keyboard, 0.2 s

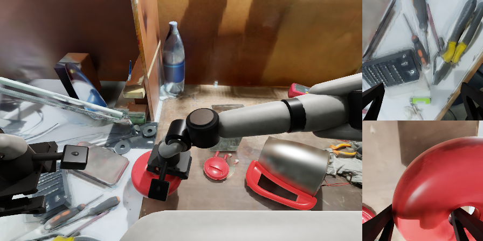R -29 491 254, 0 100 0, -98 0 22, 65. L -288 376 161, -5 100 -1, 25 0 -97, 89. Base. Camera 557, 0 72 70, 100 0 0

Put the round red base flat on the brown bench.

R> d4 r11 w1 e1 x41
